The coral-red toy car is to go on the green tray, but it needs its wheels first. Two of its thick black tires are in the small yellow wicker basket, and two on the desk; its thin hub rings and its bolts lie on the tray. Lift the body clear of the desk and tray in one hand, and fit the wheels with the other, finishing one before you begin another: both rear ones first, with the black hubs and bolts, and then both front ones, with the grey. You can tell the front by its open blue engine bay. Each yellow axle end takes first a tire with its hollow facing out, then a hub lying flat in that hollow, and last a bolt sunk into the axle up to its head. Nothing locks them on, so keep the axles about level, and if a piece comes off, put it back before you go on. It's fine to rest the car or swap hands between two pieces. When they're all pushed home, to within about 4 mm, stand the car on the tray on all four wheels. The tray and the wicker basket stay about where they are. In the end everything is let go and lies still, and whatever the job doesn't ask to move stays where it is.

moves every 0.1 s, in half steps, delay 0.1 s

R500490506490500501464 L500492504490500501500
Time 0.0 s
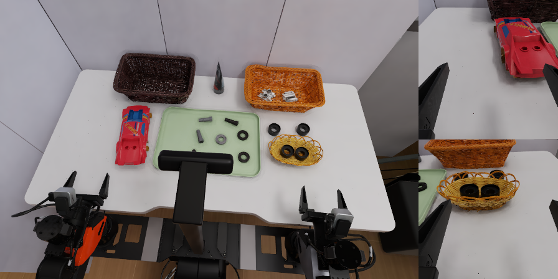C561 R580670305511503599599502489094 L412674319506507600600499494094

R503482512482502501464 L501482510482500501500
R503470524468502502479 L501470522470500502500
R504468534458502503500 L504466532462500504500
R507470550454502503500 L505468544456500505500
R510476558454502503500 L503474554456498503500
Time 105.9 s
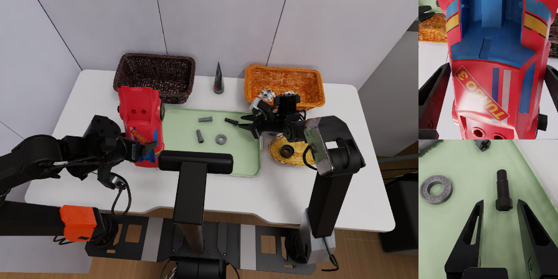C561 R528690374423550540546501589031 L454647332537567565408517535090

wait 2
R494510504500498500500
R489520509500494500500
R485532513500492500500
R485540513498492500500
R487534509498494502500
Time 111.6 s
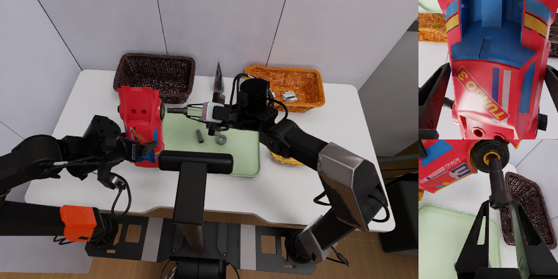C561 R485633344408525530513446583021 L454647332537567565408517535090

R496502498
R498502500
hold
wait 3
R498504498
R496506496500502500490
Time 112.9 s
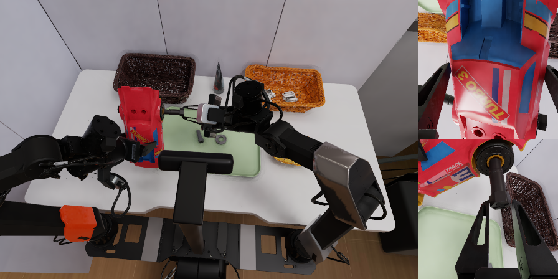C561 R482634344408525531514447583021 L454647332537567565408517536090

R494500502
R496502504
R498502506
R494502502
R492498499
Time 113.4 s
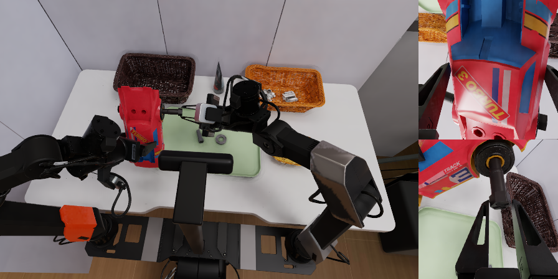C561 R481634345408525531514447583021 L454647332537567565408517536090

R494498498
hold
hold
hold
R494498496500508492490
R490496495499516484490
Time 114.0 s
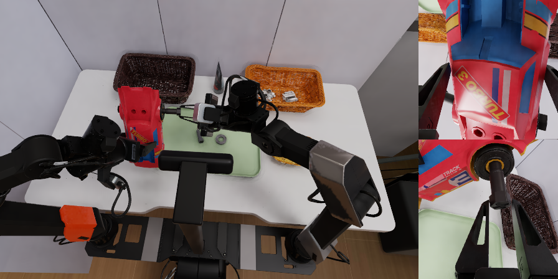C561 R480634345409526532514446583021 L454647332537567565408517535090

R486492493499514486490
R482492493499510490490
R478498497500504494490
R476500499
R476502501
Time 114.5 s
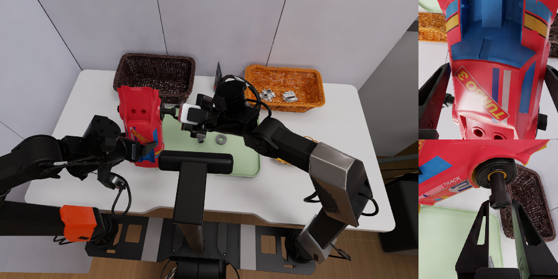C561 R476633344415534541517445582021 L454647332537567565408517535090

R478502499
R486502499498500500514
R494502500498500500512
R500500500500500500508
hold
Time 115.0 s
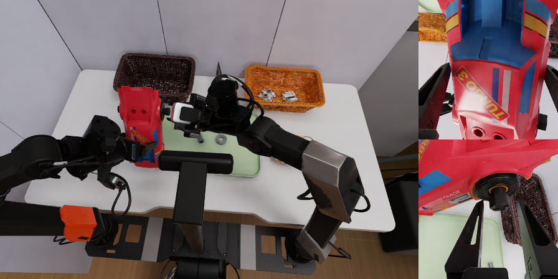C561 R473633344415534540518446582031 L454647332537567565408517535090

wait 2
R514500499
R528498498
R522500499
R518492501
R516496499
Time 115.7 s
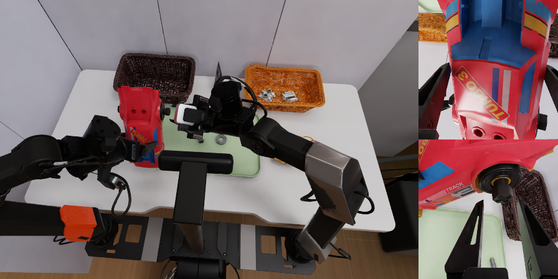C561 R475633343415535540517447583031 L454647332537567564408517535090

R512498501500500500477
R508496501502500500477
R504496502502498500489
R504498502
R504498502
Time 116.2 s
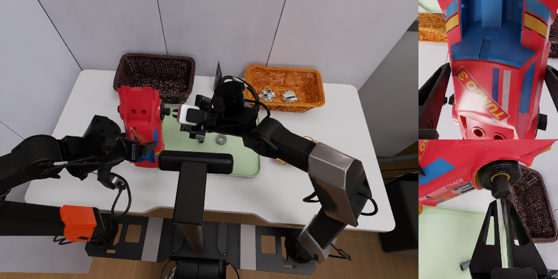C561 R476634343415535540517446583007 L454647332537567564408517535090

hold
hold
R494502502
R486506503
R484506503
R482504503
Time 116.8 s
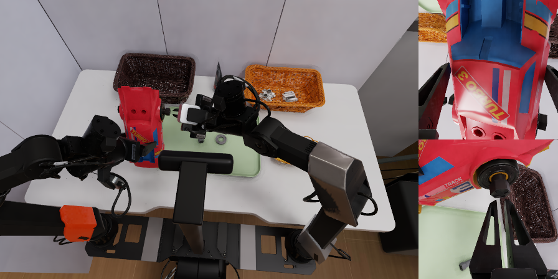C561 R476633344415535540517446582007 L454647332537567564408517535090

R480504505
R484502503
R484502501
R482502499
R486502499
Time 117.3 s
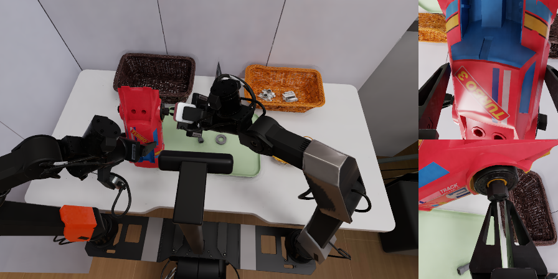C561 R473633345415534540517445582007 L454647332537567564408517535090

R490504499
R494502498
R494502498
R494502498
R494502498
R496502498
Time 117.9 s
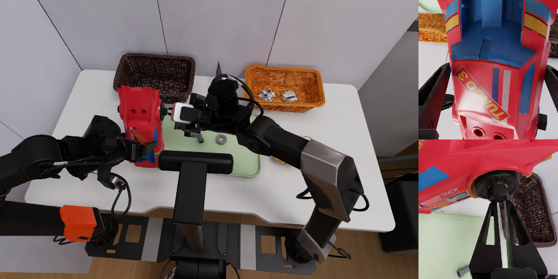C561 R473634345415534540517445582007 L454647332537567565408516535090

R496502498
R496502498
R498502498
hold
hold
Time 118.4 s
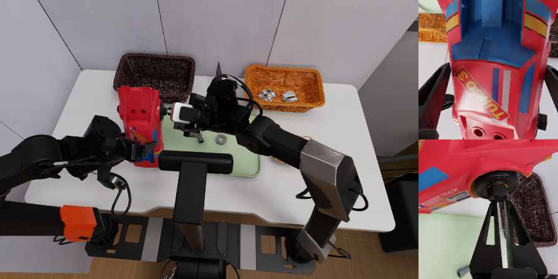C561 R472634345415534541517445582006 L454647332536567565408516535090

R506502498
R514500499
R530502498500498496500
R544508501501498492500
R563518510505496484540
R573522515506492476540
R575532519506492472537 L496496504500498500490
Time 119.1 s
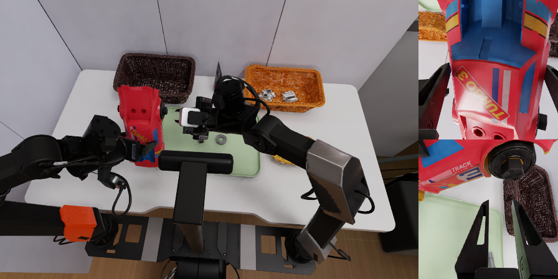C561 R481640344417544535504443582040 L454647332537567565408517535090

R569534522506492472518 L497490508498496500490
R551522517505496480507 L497488508
R549522517505494480500 L497490508500494500490
R559532516504490474500 L494490506500492500490
R553528519503496480500 L494490506
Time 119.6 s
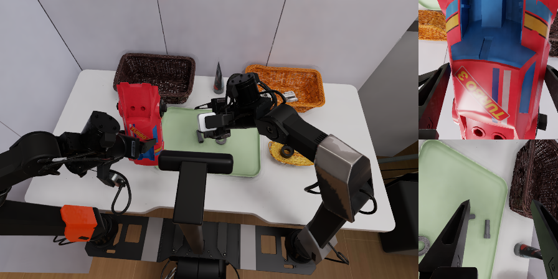C561 R494648347426560530483440578058 L454645333535567565407517533090

R551530519501496480500 L496488506498494498490
R559536516502490474500 L495488508498494498490
R553530519503494478500 L495490508
R553530519501494478500 L496494504
R563534518502490474500
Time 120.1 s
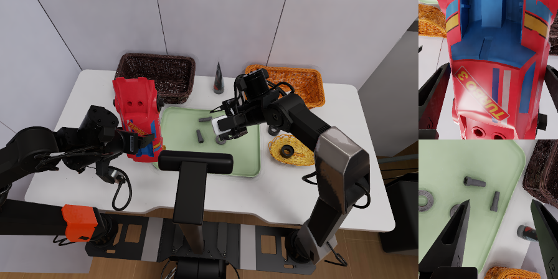C561 R505656350437573525464443574058 L453642334534567566406518530090

R557528520503494478500
R559528520503494478500
R567528518502490474500
R557524516501496478500
R557522516503494478500
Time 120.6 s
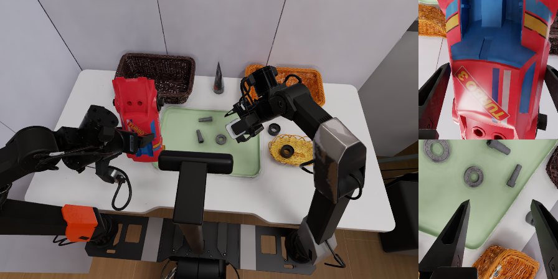C561 R519664353451584522447451569058 L453642334534567566406518530090

R567524518504488472500
R559520518501494478500
R557520518501494480500
R569524518502490474500
R561520516501494478500
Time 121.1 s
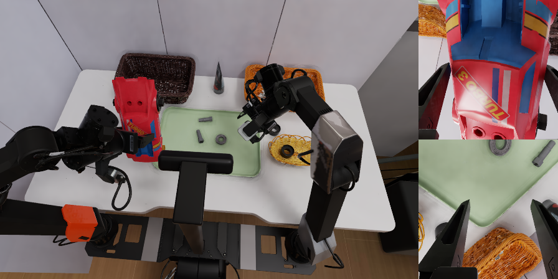C561 R532669357468592520429462560058 L453642334534567566406518530090

R557522518499492478500
R565528522498488474500
R559528520499494478500
R557530520497494480500
R563534522497488476500
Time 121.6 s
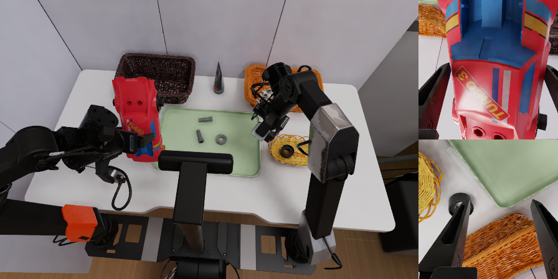C561 R545676361484597517418477552058 L453642334534567566406518530090

R562534522497492478500
R551534521495494482500
R545530517497492484500
R543526515497494486500
R537522514499496488500
